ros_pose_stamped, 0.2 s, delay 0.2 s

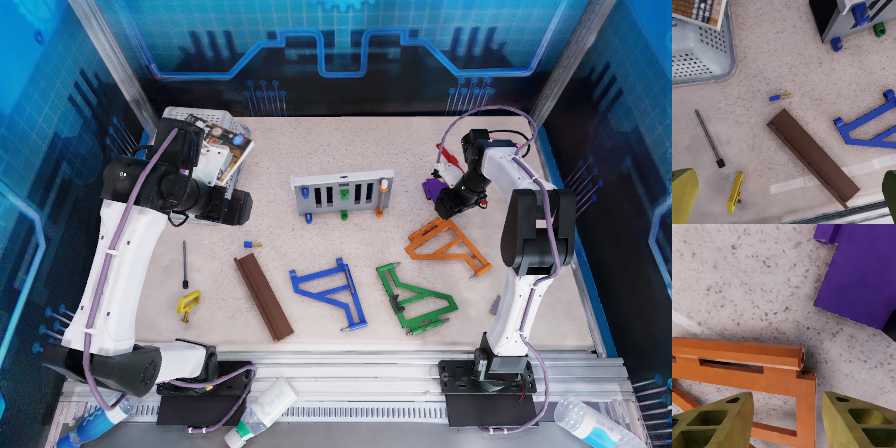R 391 -268 68, 3 20 -98, 49 -86 -16, 33. L 263 240 316, 42 -11 -90, -24 -97 1, 93. Camera -151 12 970, 49 1 -87, 0 -100 -1
right_pose: {position: {x: 0.3915, y: -0.2676, z: 0.0676}, orientation: {x: -0.962, y: -0.253, z: -0.040, w: 0.093}}
right_gripper: {position: 0.0335}
left_pose: {position: {x: 0.2626, y: 0.2405, z: 0.3156}, orientation: {x: 0.968, y: -0.115, z: 0.219, w: 0.030}}
left_gripper: {position: 0.0930}

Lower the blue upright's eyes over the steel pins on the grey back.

right_pose: {position: {x: 0.3118, y: -0.1425, z: 0.0798}, orientation: {x: -0.815, y: -0.534, z: -0.148, w: 0.167}}
right_gripper: {position: 0.0343}
left_pose: {position: {x: 0.2626, y: 0.2406, z: 0.3156}, orientation: {x: 0.968, y: -0.115, z: 0.220, w: 0.030}}
